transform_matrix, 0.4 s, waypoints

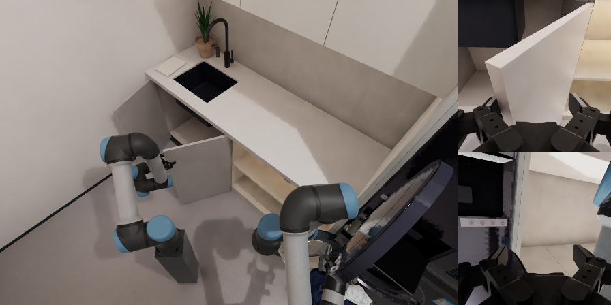R -135 -507 1050, 91 -39 11, 40 90 -15, 85. L 558 322 733, 66 -62 -43, -68 -73 0, 85. Camera -414 -53 2114, 59 -1 -81, -1 -100 0
right matrix: 0.041 0.404 0.914 -0.135 -0.186 0.902 -0.390 -0.507 -0.982 -0.154 0.112 1.050; gripper: 0.085
left matrix: 0.310 -0.684 0.661 0.558 -0.292 -0.730 -0.618 0.322 0.905 -0.001 -0.426 0.733; gripper: 0.085

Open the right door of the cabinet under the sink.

right matrix: 0.041 0.404 0.914 -0.136 -0.185 0.902 -0.390 -0.507 -0.982 -0.153 0.112 1.050
left matrix: 0.321 -0.653 0.686 0.533 -0.282 -0.757 -0.589 0.312 0.904 -0.004 -0.428 0.733
